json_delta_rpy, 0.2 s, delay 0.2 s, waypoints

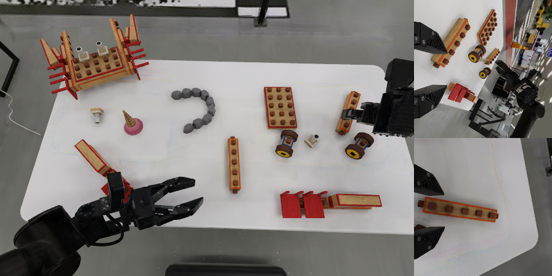R 569 -364 79, 42 -19 -89, -26 -96 8, 51. L 325 116 119, 34 -91 -24, -85 -40 34, 51. Camera 213 86 740, 39 1 -92, 2 -100 0

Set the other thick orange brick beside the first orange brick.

{"right": {"position": {"x": 11.2, "y": -2.3, "z": -4.1}, "rotation": {"roll": 1.4, "pitch": -1.8, "yaw": -4.6}}, "left": {"position": {"x": 0.5, "y": -0.1, "z": 1.0}, "rotation": {"roll": 0.2, "pitch": 0.5, "yaw": 0.5}}}
